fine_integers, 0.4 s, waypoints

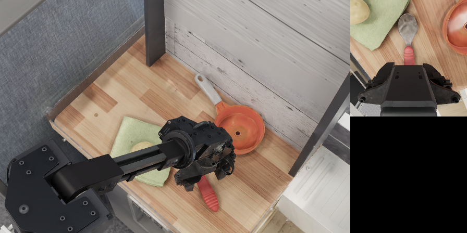R 273 -43 42, 0 1 -100, 90 -44 -1, 47. Camera 41 -188 837, 32 29 -90, 66 -75 0
27256,-4336,4151,-26632,-16530,14,4651

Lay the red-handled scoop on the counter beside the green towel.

27194,-4506,1890,-26589,-16530,164,4656
